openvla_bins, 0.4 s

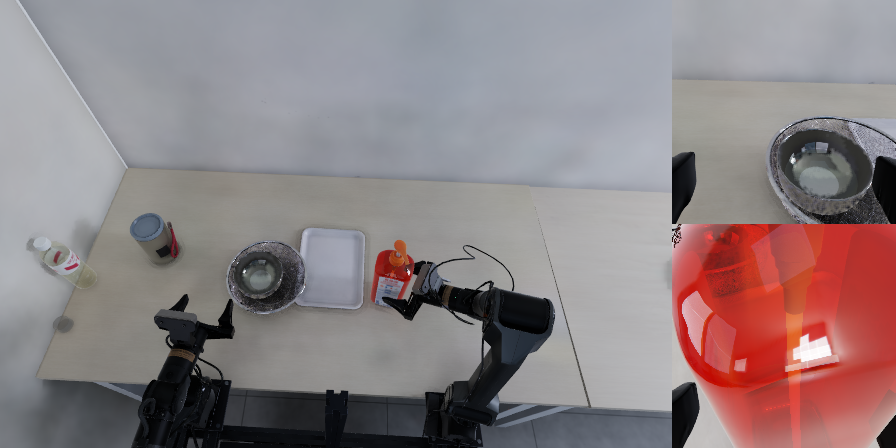R 155 154 1025, -81 -15 56, 48 -73 49, 100. L -292 179 898, 13 -68 72, 99 10 -9, 100. Camera 1055, 1 -54 -84

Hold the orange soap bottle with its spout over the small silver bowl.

125 127 129 128 125 126 151 128 128 128 128 128 128 255
